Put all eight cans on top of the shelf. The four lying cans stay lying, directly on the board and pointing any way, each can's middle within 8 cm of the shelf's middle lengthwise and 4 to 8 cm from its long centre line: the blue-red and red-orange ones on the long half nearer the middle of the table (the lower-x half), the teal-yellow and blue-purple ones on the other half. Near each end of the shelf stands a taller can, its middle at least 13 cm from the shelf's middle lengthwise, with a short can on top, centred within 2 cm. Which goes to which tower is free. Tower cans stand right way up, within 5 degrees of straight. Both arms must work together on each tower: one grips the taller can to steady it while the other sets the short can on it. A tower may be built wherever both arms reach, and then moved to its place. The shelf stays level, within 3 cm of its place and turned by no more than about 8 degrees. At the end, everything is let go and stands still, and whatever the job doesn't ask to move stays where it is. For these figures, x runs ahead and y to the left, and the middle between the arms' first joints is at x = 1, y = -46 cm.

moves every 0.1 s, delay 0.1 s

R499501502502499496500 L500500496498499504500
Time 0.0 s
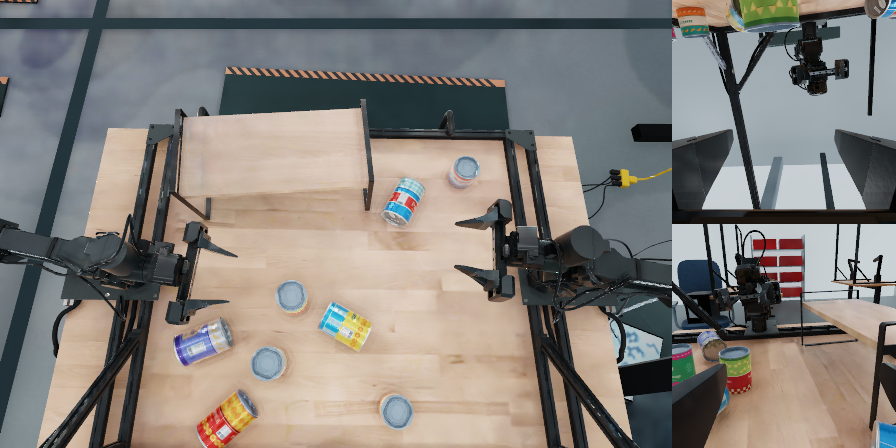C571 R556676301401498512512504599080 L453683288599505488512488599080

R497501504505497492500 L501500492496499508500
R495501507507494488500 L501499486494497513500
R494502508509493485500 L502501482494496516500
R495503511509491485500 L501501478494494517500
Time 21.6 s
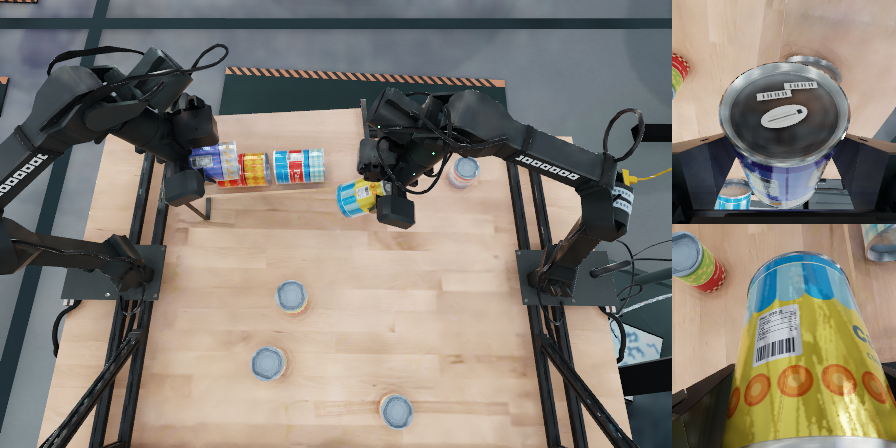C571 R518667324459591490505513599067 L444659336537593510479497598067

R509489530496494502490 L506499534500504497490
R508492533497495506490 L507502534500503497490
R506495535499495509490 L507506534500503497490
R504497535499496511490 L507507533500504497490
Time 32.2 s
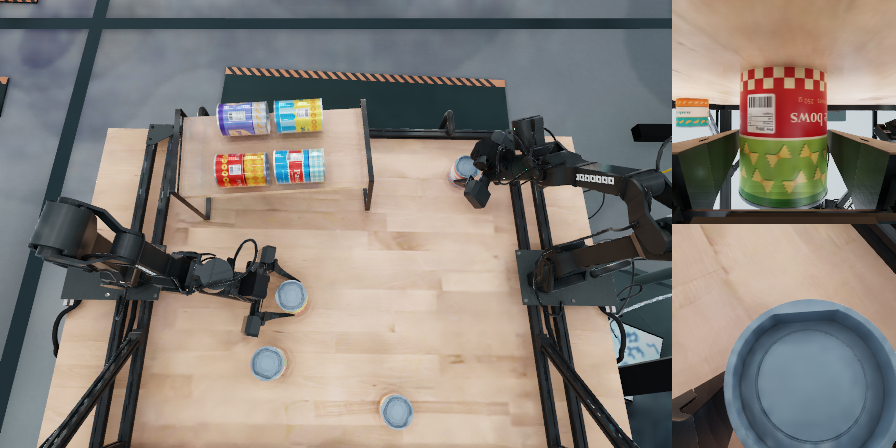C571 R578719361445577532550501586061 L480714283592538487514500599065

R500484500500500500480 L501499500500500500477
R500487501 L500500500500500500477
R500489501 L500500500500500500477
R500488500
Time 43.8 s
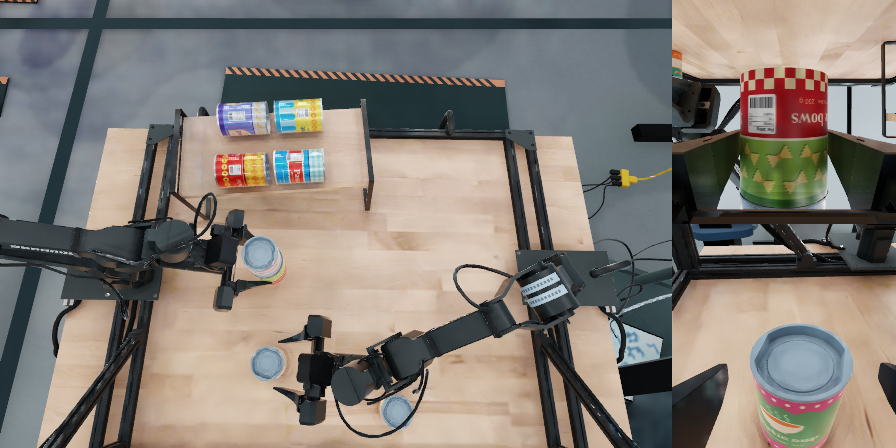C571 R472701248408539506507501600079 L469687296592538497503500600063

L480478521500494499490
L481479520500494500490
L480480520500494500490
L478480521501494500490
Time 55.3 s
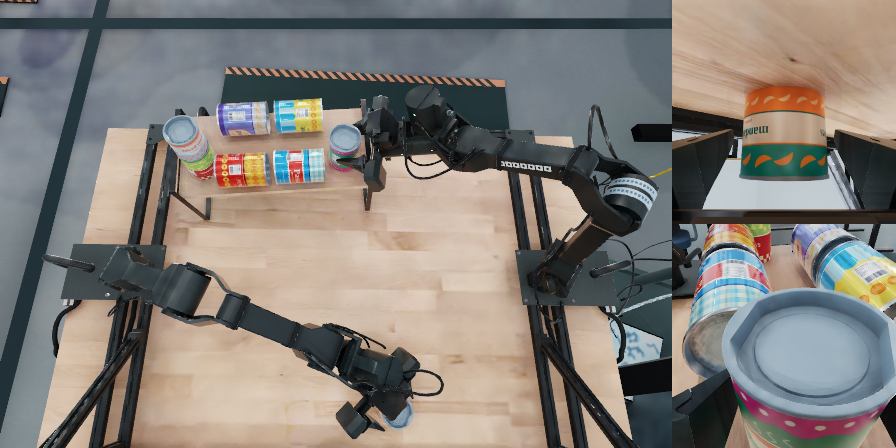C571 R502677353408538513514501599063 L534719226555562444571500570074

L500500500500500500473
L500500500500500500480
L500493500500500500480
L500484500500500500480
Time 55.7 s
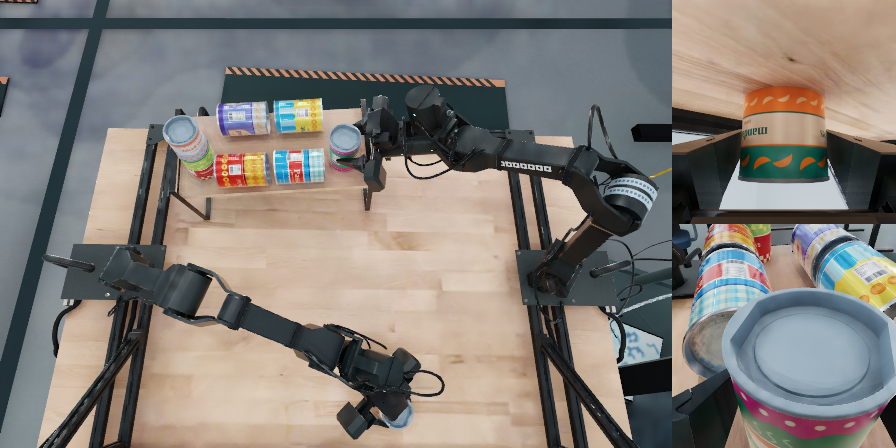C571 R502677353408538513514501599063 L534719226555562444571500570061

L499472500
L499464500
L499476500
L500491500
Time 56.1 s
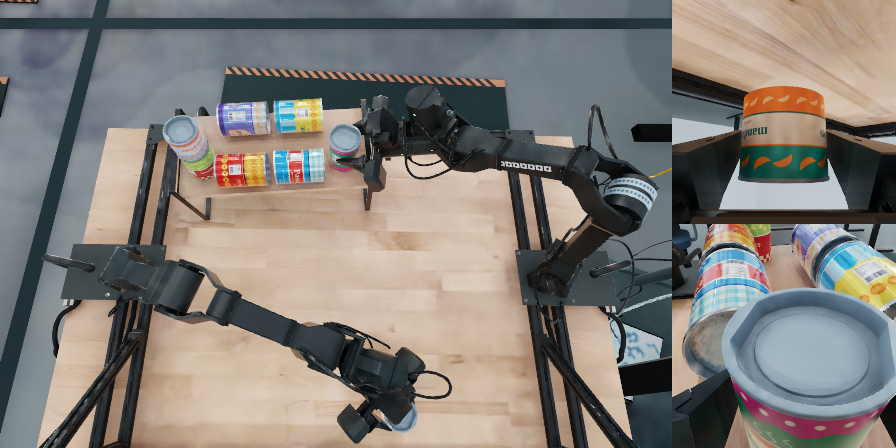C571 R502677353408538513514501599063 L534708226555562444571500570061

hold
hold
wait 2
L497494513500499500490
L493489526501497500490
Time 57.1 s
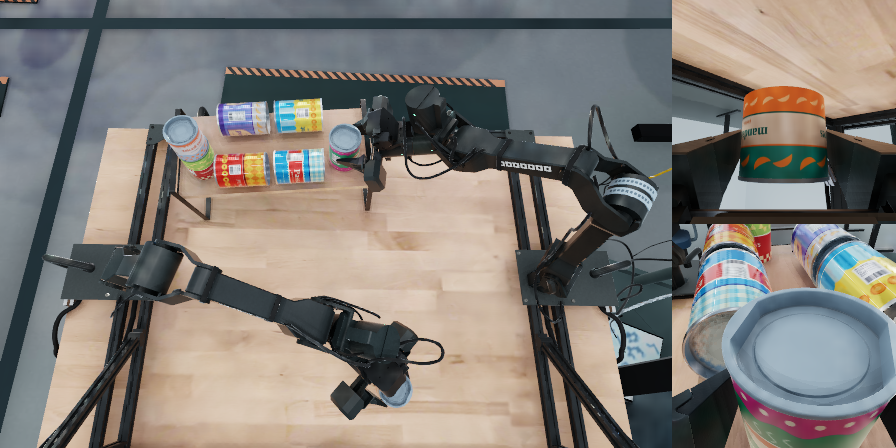C571 R502677353408538513514501599063 L530701239558562447567500574061

L490484532500496500490
L490484531500496500490
L490484532500496500490
L490484532500496500490
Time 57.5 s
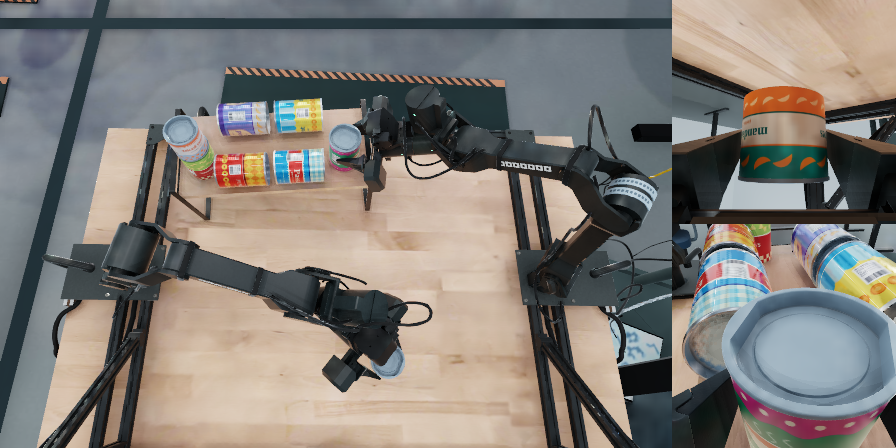C571 R502677353408538513514501599063 L526695252561562451563500578061

L489485531501496500490
L489485531501496500490
L489485532500496500490
L489486531500496500490
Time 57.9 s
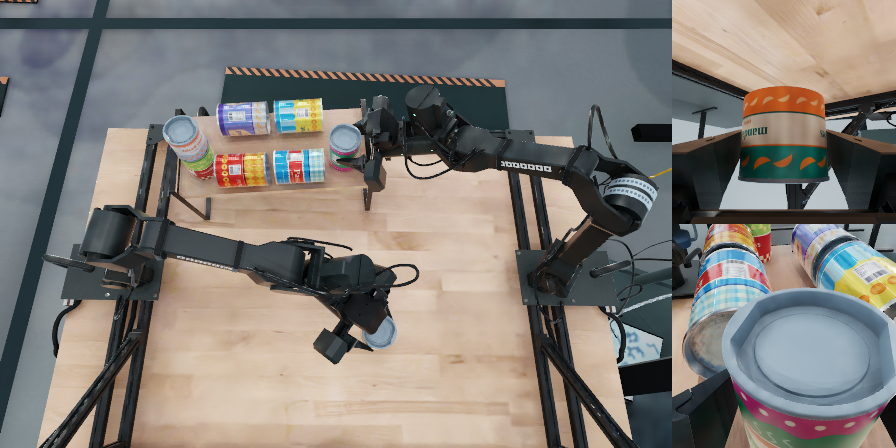C571 R502677353408538513514501599063 L522688265564562455558500581061

L489485531500496500490
L488485532500496500490
L488484531500496500490
L489485532500495500490
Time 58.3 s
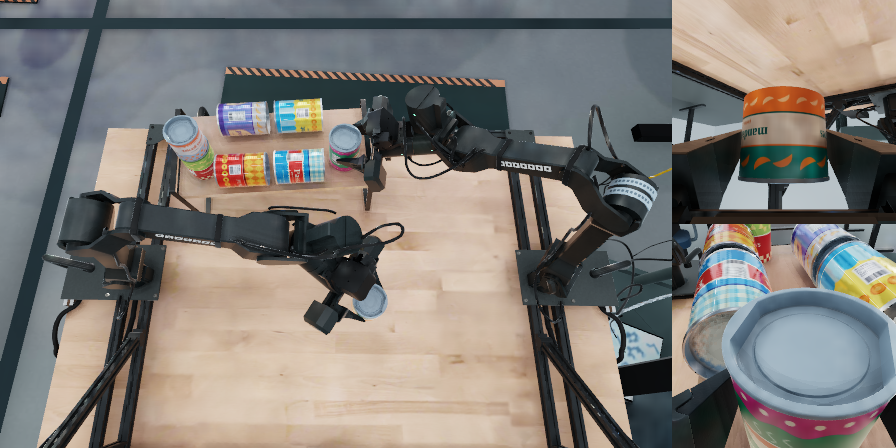C571 R502677353408538513514501599063 L518682277567562458553500585061

L489484532500495500490
L489485531500495500490
L489485531500495500490
L489485531500495500490
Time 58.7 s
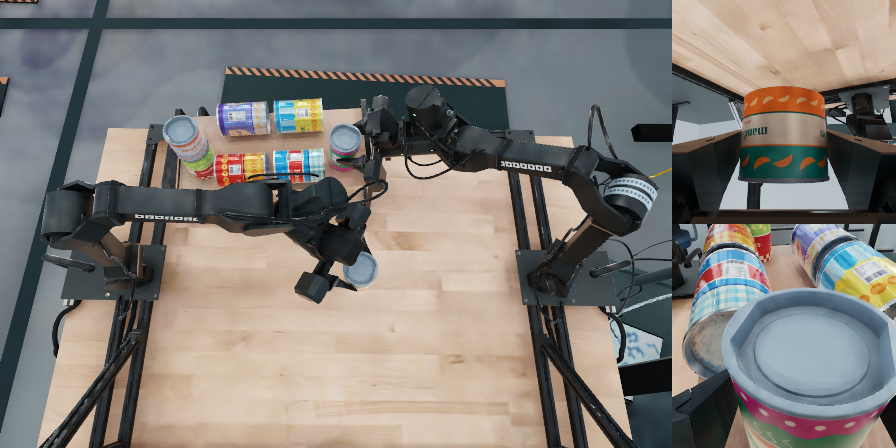C571 R502677353408538513514501599063 L513676290569562463547500588061

L489485532500495500490
L489484531500495500490
L489484532500495500490
L489485531500495500490
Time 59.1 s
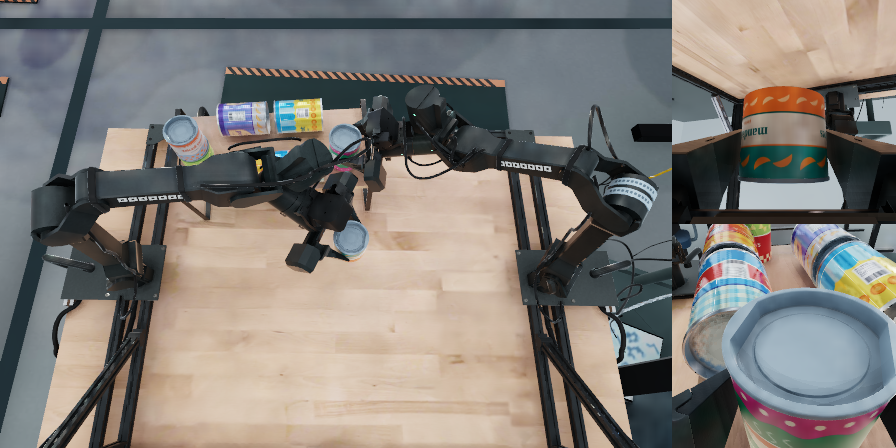C571 R502677353408538513514501599063 L509670303572562468541500591061

L489485532501495500490
L490485532500495500490
L490485531500495500490
L491486532500495500490
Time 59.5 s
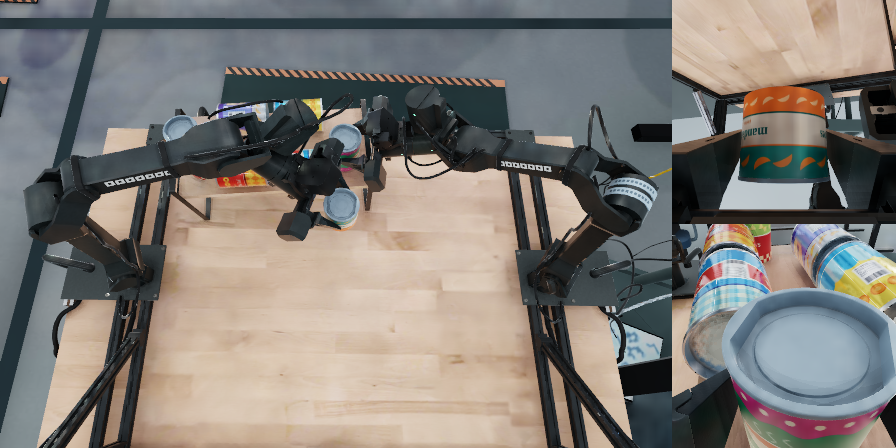C571 R502677353408538513514501599063 L505663316574562473534500594061

L492486533500494500490
L493486533500494500490
L494487534500493501490
L497488534500494501490
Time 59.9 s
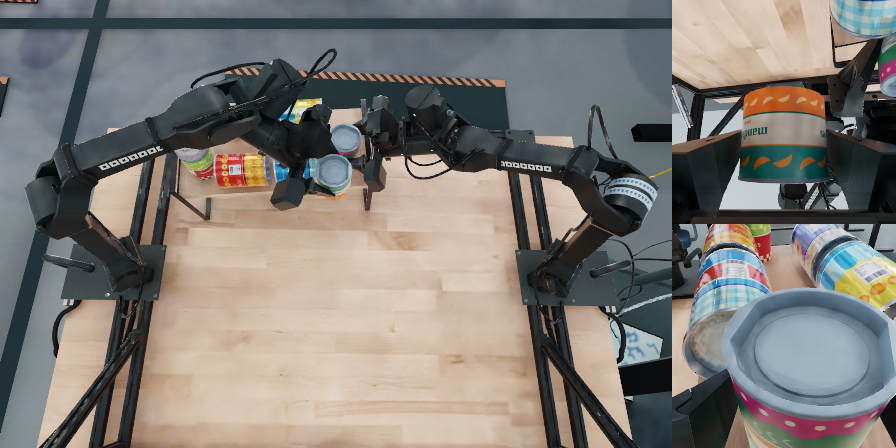C571 R502677353408538513514501599063 L501658329576562480526500597061

L498489534500494501490
L501490535500492500490
L504493536500491500490
L506495534500492501490
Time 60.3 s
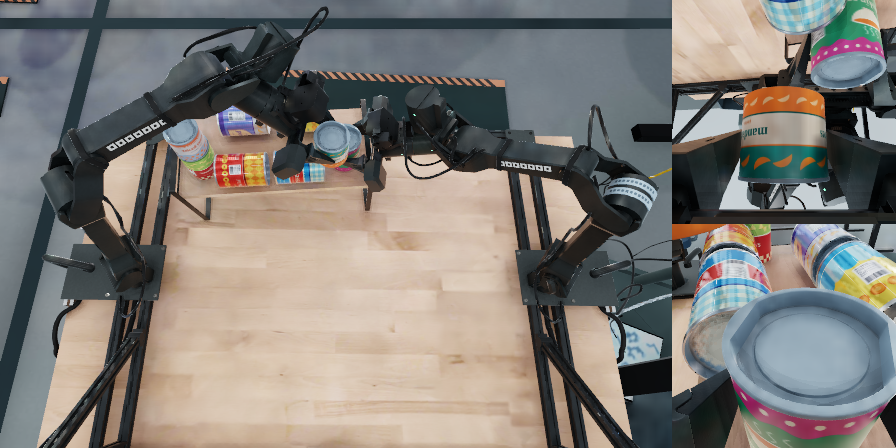C571 R502677353408538513514501599063 L501654343577562487517500599061

L512500527500493500490
L518505522500493499490
L516515513500495499490
L510521506
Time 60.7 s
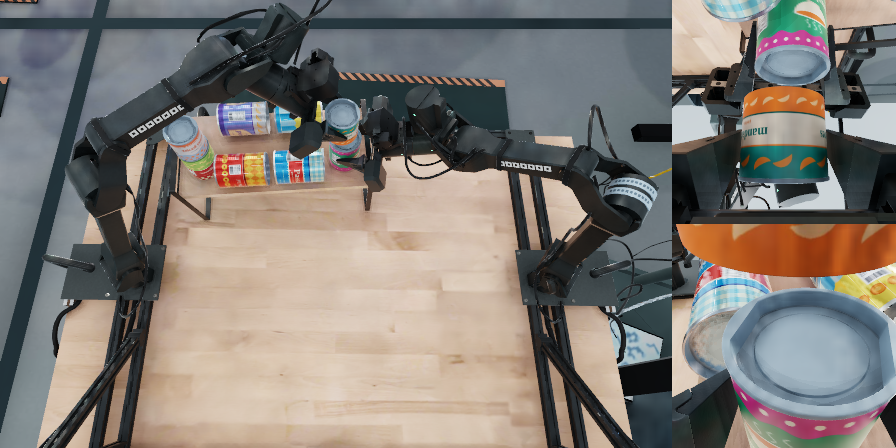C571 R502677353408538513514501599063 L506655354578562495506500600061

L504522501
L501518500
L500510500500500500520
L500503500500500499520
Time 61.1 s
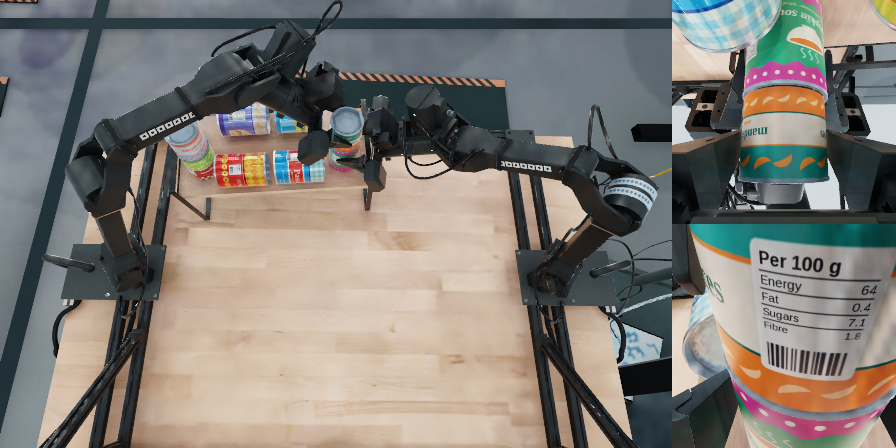C571 R502677353408538513514501599063 L507662354578562496505500600062

L500503500500500500516
hold
L496491500
L492483500
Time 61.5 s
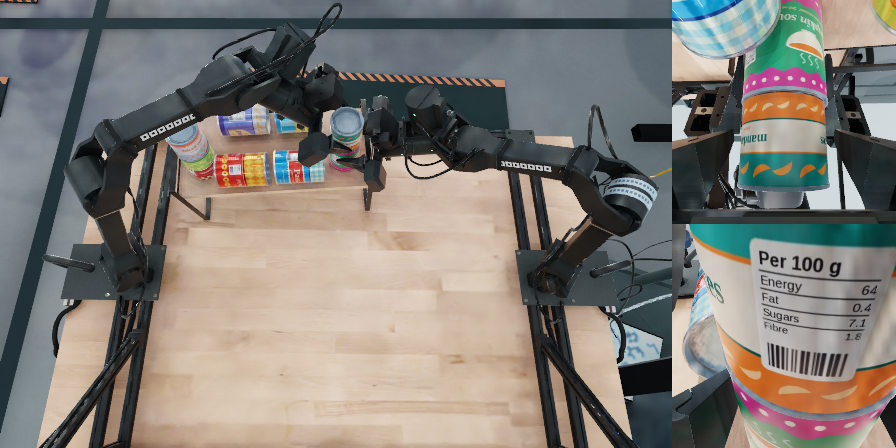C571 R502677353408538513514501599063 L507662354579562496505500600079

L486473500
L483467500
L489478500
L496493500
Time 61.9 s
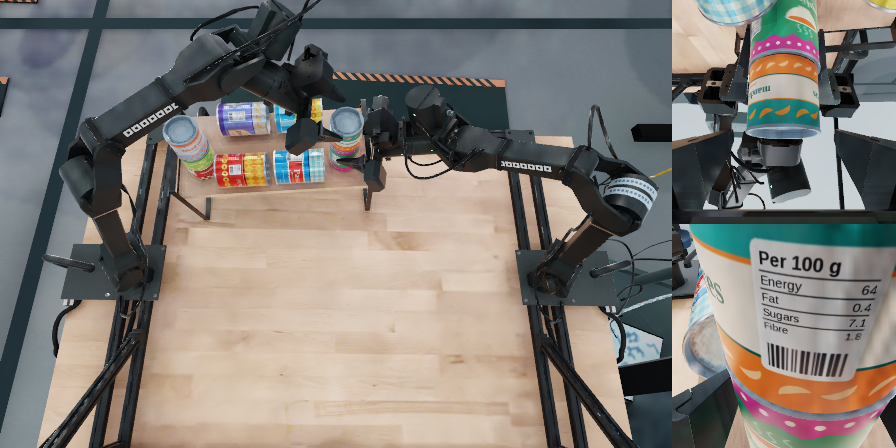C571 R502677353408538513514501599063 L502652355579562496505500600079

hold
hold
hold
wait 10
R501500500500501500517
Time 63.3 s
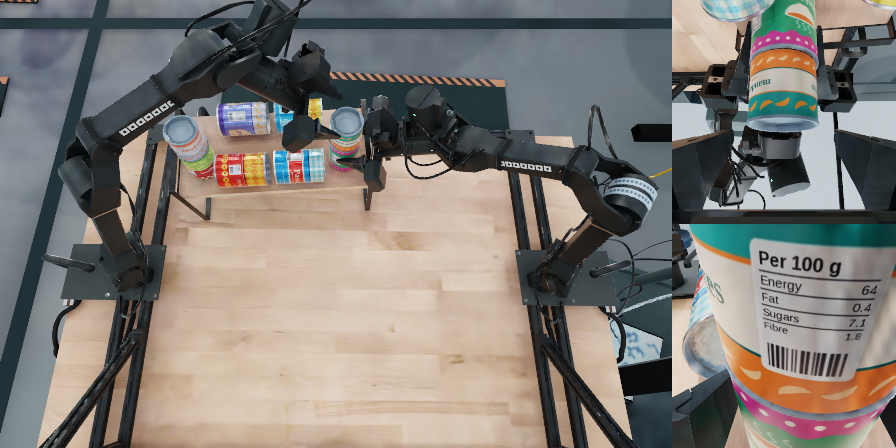C571 R502677353408538513514501599063 L502651355579562496505500600079

R500500500500501501517
R500501500500500500515
hold
hold
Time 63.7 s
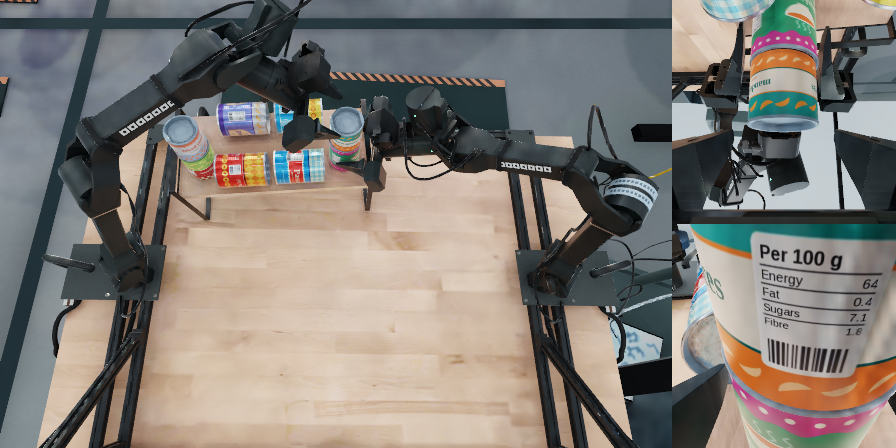C571 R502677353408538513515501599079 L502651355579562496505500600079

hold
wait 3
R505494499
R509488498
R516479497
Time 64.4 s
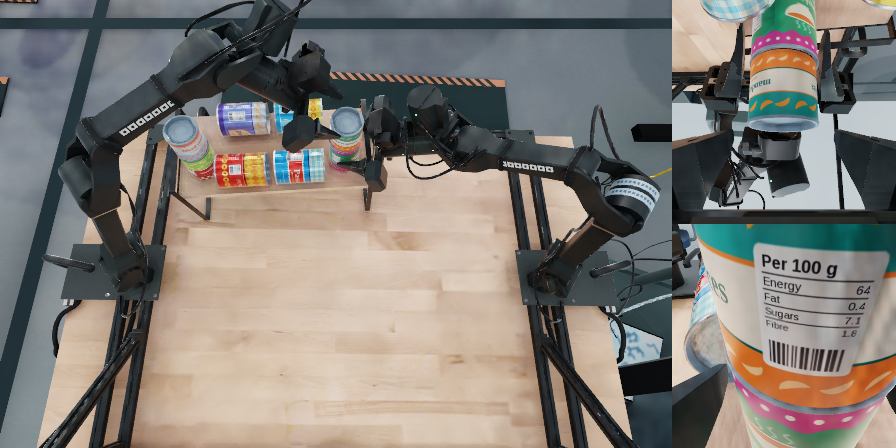C571 R503676353408538513514501599079 L502651355579562496505500600079

R522474496
R524472496
R522474496
R527472495500501500500 L487485495
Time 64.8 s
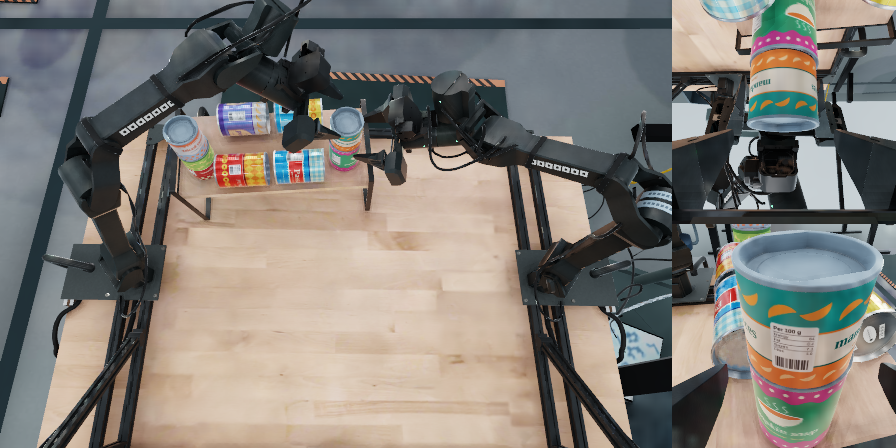C571 R512666352408538513515501599079 L502651355579562496505500600079

R532467495 L475470491500500501500
R527475496500502500500 L475472488
R519485497500502500500 L483485490
R513491498500502500500 L489495492
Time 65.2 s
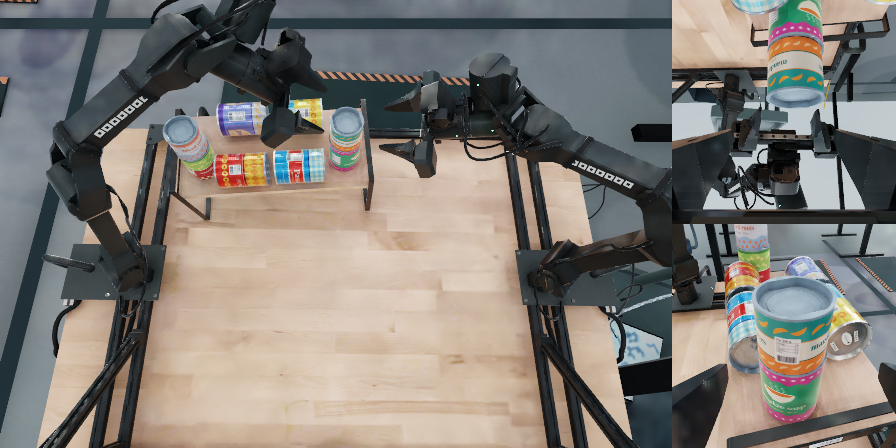C571 R522655351409538515516501599079 L494643352578562496505500600079

R510494499 L490495494
R508494499500502500500 L492495495
R507495498 L493496496
R505496499 L495498496
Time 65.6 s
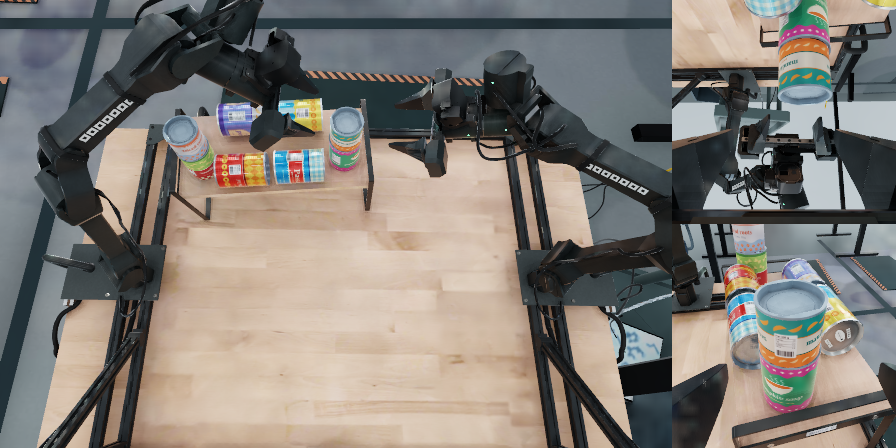C571 R526652350409538517518501598079 L491640349578562496505500600079

R504497499 L496498497
R504497499 L496498498
R504497499 L496498497
R505497500 L496499497
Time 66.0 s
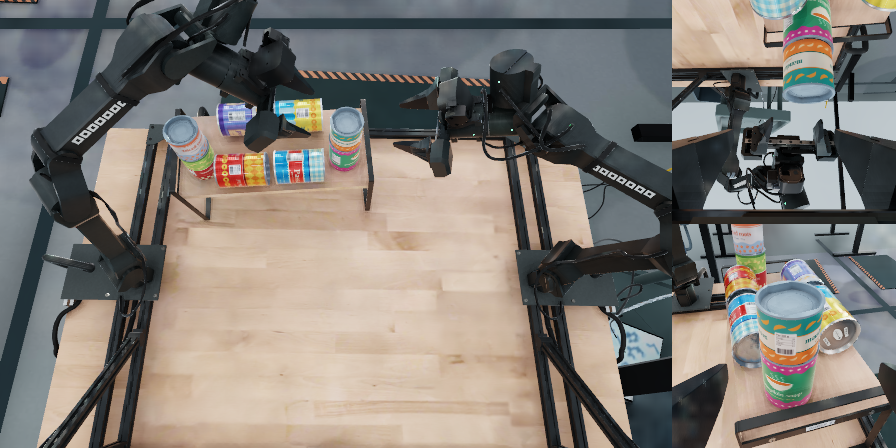C571 R528651350409538517519501598079 L489639348578562496505500600079

R504497500500501500500 L497499498
R501498500
hold
hold
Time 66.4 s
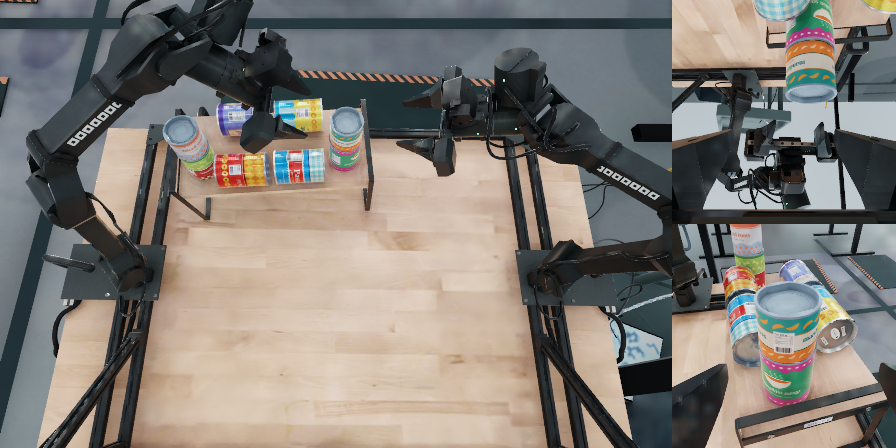C571 R529650350409538518520501598079 L488639348578562496505500600079

hold
hold
hold
hold
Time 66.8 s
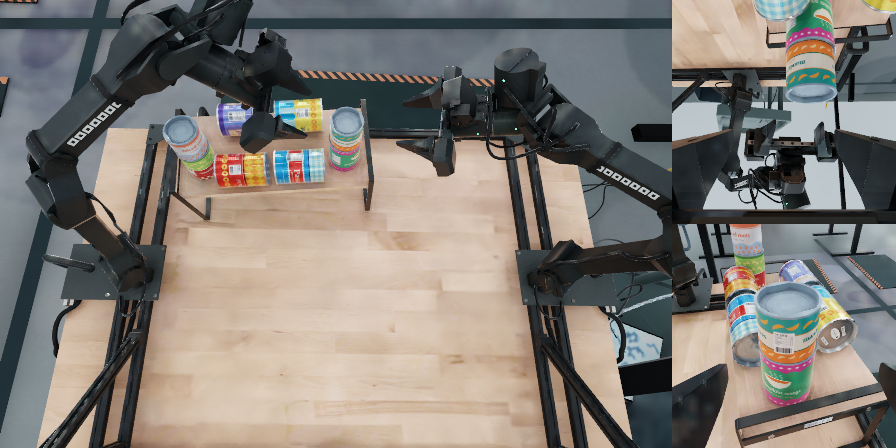C571 R529650350409538518520501598079 L488639347578562496505500600079

hold
hold
hold
hold
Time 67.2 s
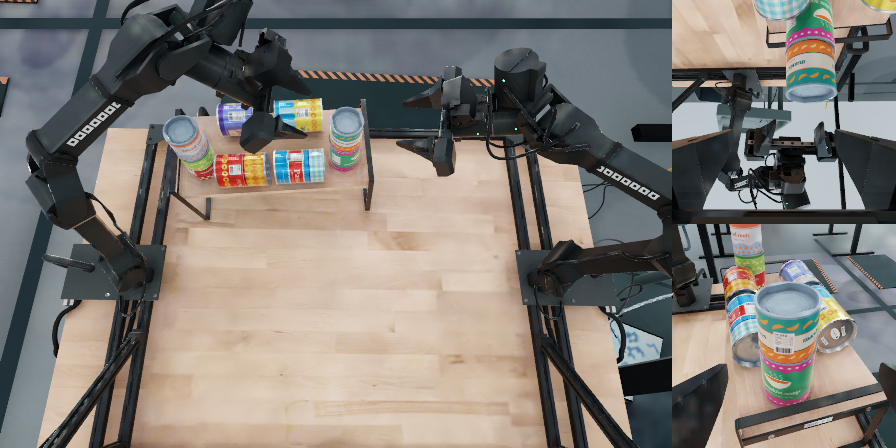C571 R529650350409538518520501598079 L488639347578562496505500600079

hold
hold
hold
hold
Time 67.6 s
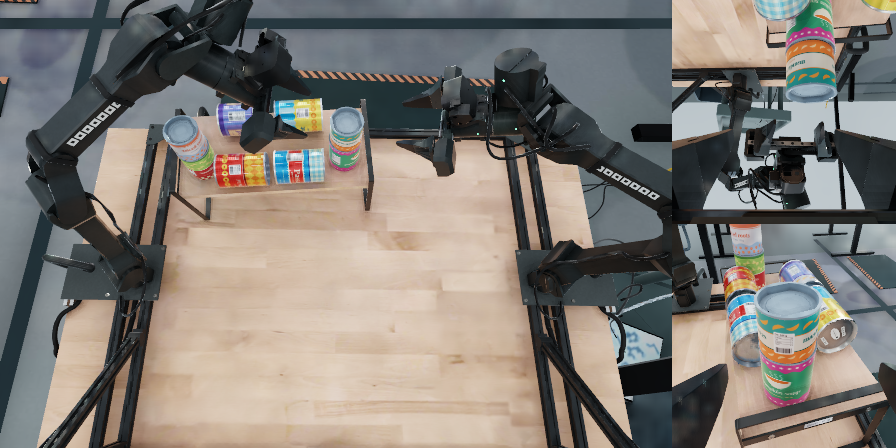C571 R529650350409538518520501598079 L488639347578562496505500600079

done
